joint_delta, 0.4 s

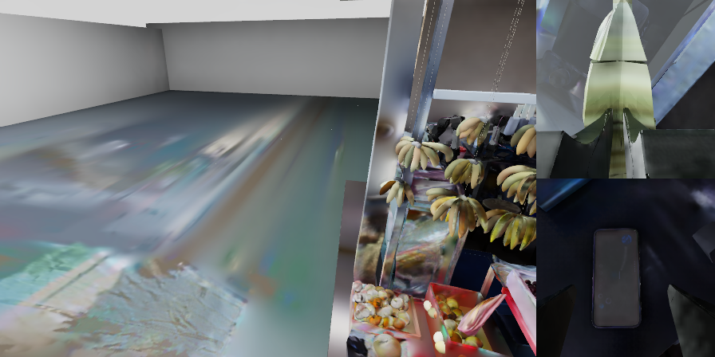R joints -71 84 35 20 -3 1, 140 -582 358, 34 -81 -48, -93 -37 -4, 86. L joints 107 102 102 -86 32 105, -43 558 471, 48 21 -85, 7 -98 -20, 9. Camera -2254 2560 1298, 89 -19 -41, -21 -98 0

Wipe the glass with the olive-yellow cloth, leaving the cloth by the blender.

R500500500500500500501 L392386396538495405491
